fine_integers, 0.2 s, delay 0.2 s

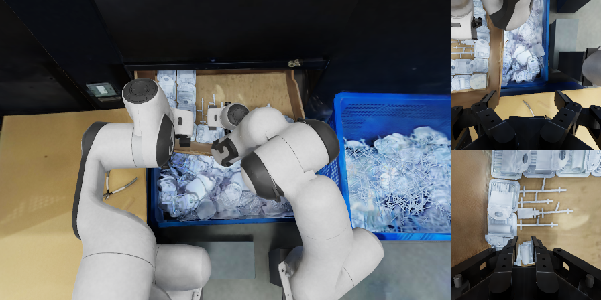R 574 58 444, 39 13 -91, 92 0 39, 20. L 327 220 756, -1 -1 -100, -100 -1 1, 85. Camera 3 51 1622, 35 1 -94, 0 -100 -1
57371,5784,44378,20229,20684,5514,1999,32719,21963,75571,22199,-22052,24,8489

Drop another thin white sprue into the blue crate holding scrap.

62195,7340,39659,20581,19295,6846,2012,32717,21961,75568,22198,-22052,23,8493
